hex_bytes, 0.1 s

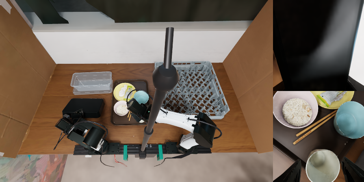R 6 854 353, -23 84 49, 73 -18 66, 56. L -385 912 369, -2 46 89, 1 -89 46, 43. Camera 1006, 0 86 51, 100 0 0

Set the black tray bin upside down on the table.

7EA7FF7F77FE7D783F612800800800800800800FFF
